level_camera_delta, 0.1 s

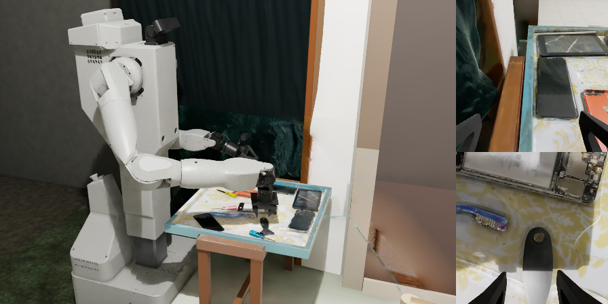R 138 835 1569, -2 94 33, 100 0 4, 45. L 122 767 1978, 87 38 -30, -32 -1 -95, 89. Camera 877, 0 34 94, 100 0 0

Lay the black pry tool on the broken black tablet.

R501499496500502499501 L499502499500500500499
